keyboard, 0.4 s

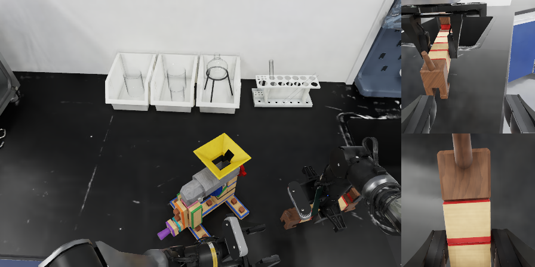R 280 677 324, -4 100 2, -27 -3 96, 31. L 151 665 236, 95 17 26, 25 7 -97, 55. Camera 766, 0 76 65, 100 0 0

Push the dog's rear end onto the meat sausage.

R> a1 f11 w10 k2 x31 L> r1 k1
